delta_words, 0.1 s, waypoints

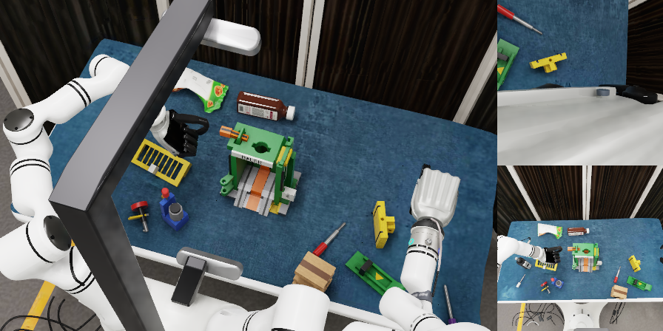R 363 1221 639, -15 84 52, 27 -47 84, 39, tips -14 73 141, -26 128 140, -27 81 80, -45 84 77, -63 89 72. L -93 1294 848, 97 6 24, -7 100 6, 0, tips 11 91 133, 23 109 131, 30 85 81, 49 88 78, 67 93 74. Camera 1502, 0 87 50, 100 0 0

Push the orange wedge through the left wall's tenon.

R near 1 tipaway 0 open 6t500501500i500499500m500500500l500500500 L right 16 down 2 near 6 cw 1i500500500r500500500
